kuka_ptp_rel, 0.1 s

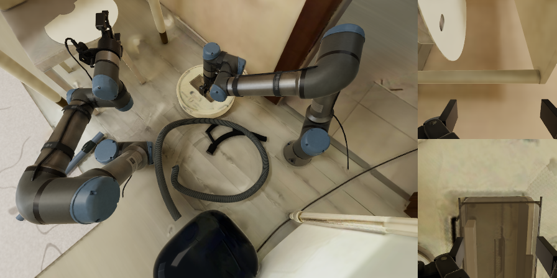R joints -25 -109 -102 -58 91 -157, 366 -10 98, -1 2 -100, -66 75 2, 78. L joints -92 -58 -138 15 95 -91, 416 359 513, 100 6 -1, 1 0 100, 87. Camera -264 13 1038, 34 0 -94, -5 -100 -1

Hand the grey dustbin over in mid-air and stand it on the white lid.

R: PTP_REL {A1 0.02, A2 0.87, A3 1.12, A4 -2.02, A5 0.00, A6 -0.01}
R: GRIP(67.6)
L: GRIP(87.4)
